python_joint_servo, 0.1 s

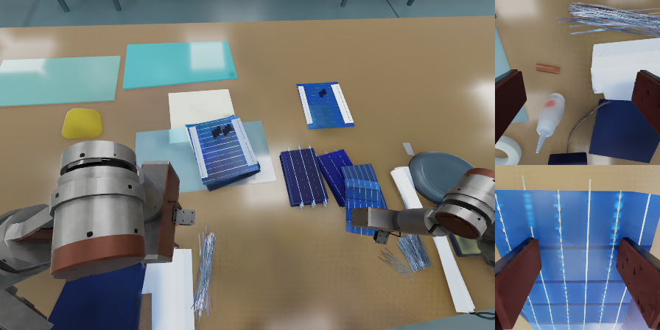R joints 138 -70 -134 -93 36 107 -127, 451 -257 25, 22 -5 -97, 17 99 -1, 51. L joints -129 -76 148 -117 -47 119 13, 420 249 168, 1 -1 -100, -100 0 -1, 71. Camera 311 125 676, 44 -6 -89, -4 -100 5
right.servo_j([2.405, -1.222, -2.341, -1.625, 0.633, 1.861, -2.218])
right.gripper.move(0.051)
left.servo_j([-2.254, -1.329, 2.586, -2.048, -0.813, 2.082, 0.230])
left.gripper.move(0.071)

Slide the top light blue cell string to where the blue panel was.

right.servo_j([2.405, -1.223, -2.345, -1.619, 0.633, 1.859, -2.222])
right.gripper.move(0.050)
left.gripper.move(0.070)
